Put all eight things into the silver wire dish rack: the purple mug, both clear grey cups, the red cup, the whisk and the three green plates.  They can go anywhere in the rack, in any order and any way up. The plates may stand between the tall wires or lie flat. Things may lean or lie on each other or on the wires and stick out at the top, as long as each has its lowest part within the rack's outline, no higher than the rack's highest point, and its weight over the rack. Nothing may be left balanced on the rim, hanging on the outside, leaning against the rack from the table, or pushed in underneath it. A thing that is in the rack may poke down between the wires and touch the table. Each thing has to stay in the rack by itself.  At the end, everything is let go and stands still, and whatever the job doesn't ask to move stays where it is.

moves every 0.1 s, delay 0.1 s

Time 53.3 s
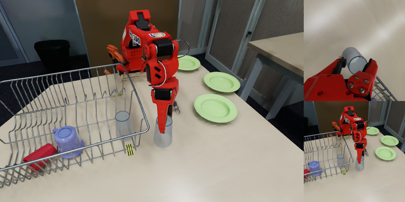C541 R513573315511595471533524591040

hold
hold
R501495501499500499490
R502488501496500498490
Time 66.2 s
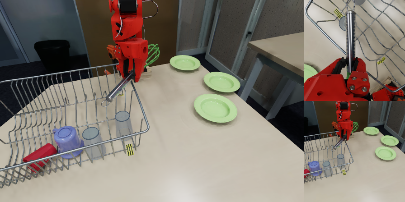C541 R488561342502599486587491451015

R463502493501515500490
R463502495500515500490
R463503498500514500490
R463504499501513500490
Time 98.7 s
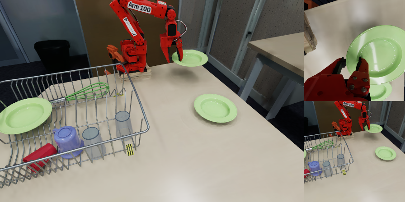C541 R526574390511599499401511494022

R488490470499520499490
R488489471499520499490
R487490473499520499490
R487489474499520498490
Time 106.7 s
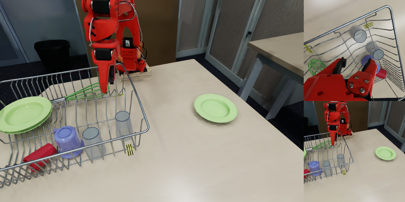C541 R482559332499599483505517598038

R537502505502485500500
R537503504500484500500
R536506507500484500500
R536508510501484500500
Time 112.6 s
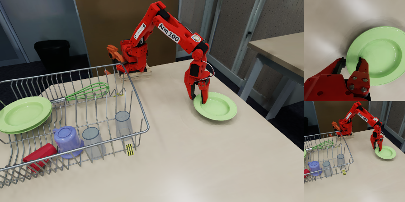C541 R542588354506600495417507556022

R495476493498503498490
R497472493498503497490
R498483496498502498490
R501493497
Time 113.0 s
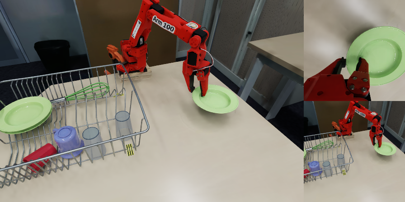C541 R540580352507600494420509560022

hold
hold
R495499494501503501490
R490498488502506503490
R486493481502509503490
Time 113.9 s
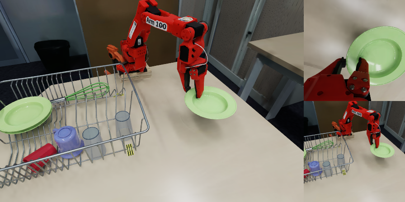C541 R532572341505600494434508575022

R477489477498515498490
R475489479498515498490
R474489479497515498490
R473489481497515498490
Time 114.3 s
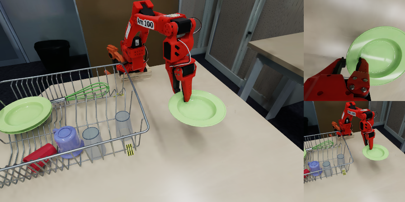C541 R522568332506599490450512586022

R472489481495515497490
R471490483495515497490
R470489484495515498490
R469489486495514498490
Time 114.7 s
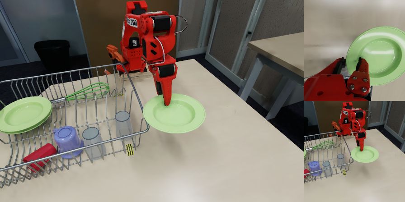C541 R510564325506599484469517593022

R468491487496514499490
R467493490496514499490
R466496492497514499490
R465498495498513500490
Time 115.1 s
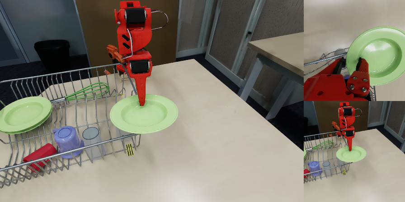C541 R497560320504597477488523596022

R465499496499513500490
R465499498499513500490
R465502501500513500490
R465504503501512500490
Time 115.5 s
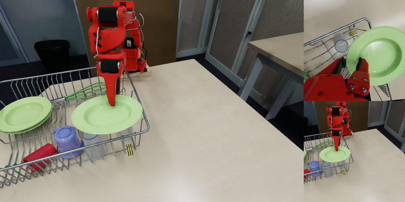C541 R483560320499597476507524597021

R466506505502512500490
R466507507502513500490
R466508507502513500490
R466511510503512499490
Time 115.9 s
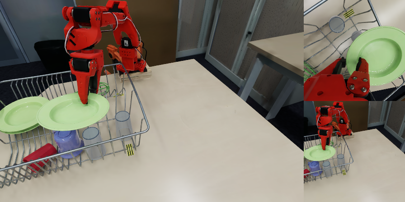C541 R469561322495597477525524594021

R467512511503513499490
R468511512503513499490
R469512513503513499490
R469511514501513499490
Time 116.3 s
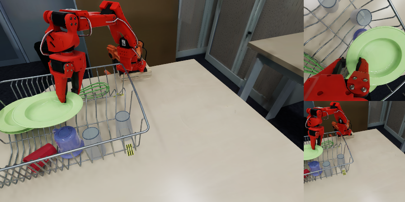C541 R456564327492598481542520588021

R469511514501513500490
R469512515501513499490
R471512513500513500490
R481507507499508501490
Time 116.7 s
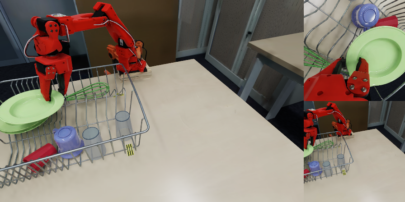C541 R444569333490598485558518579021

R486507506499507500490
R486508506499507500490
R485509507499507500490
R489507505500505500490
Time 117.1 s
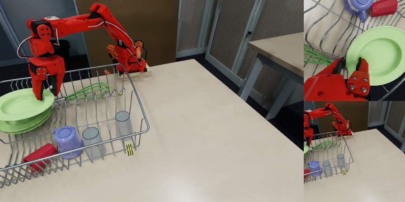C541 R437571336488598485565519573021

R492507504500505500490
R494507503500504500490
R495507504500504499490
R495508504501503499490
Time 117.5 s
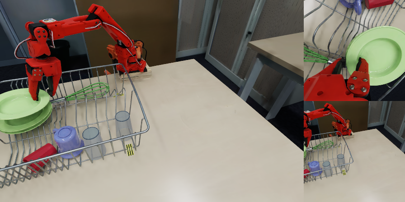C541 R434572337486598484569521570021

R497506503
R498507501500502500490
R497508501
R498507502
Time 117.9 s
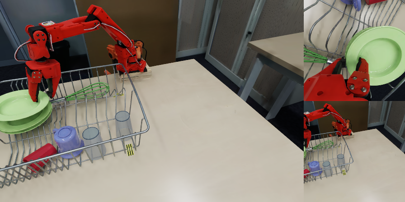C541 R433574338486598485570521568021

R499504501500501499514
R500503501500501499509
R501503500500501500507
R500503501
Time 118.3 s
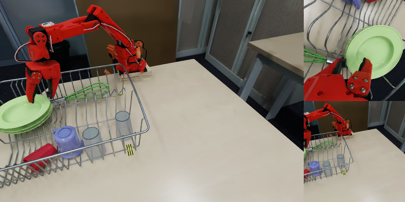C541 R432575338486598485571521567029

R500503501
hold
hold
R500503500
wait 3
R503490502
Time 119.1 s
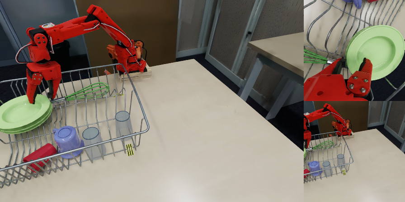C541 R432576338486598485571520567030

R506479504
R506469505496499505500
R505467505492500509500
R507465506490500511521
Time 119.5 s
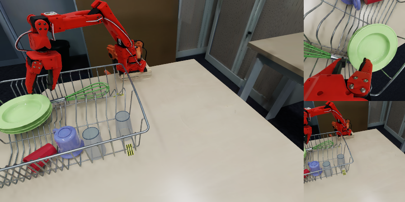C541 R434567340483597482571525566030

R508466507489500511521
R507470506491500510528
R506476505493500507517
R504484503495500505517
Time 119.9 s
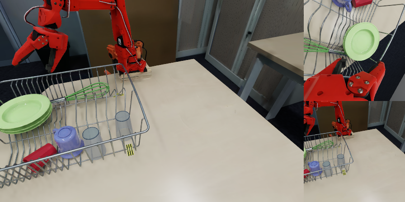C541 R436554343469590469566544561057

R503489503496500504509
R502495502498500502505
R501498500
hold
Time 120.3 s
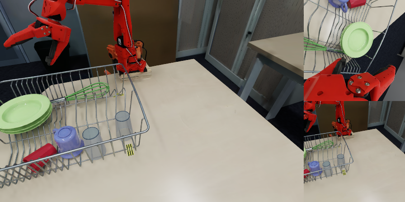C541 R437550343465587465564549559069

hold
hold
hold
hold
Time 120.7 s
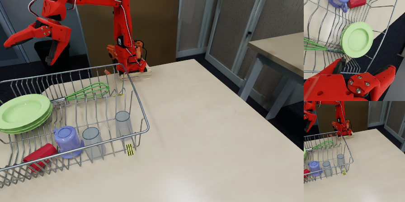C541 R437550343465587465564549559069

hold
hold
hold
hold
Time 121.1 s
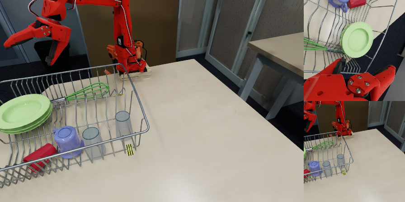C541 R437550343465587465564549559069

hold
hold
hold
hold
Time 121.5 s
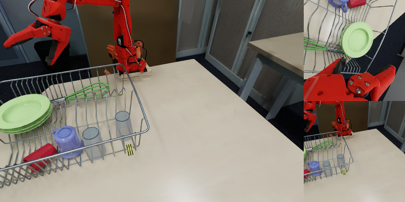C541 R437550343465587465564549559069

done
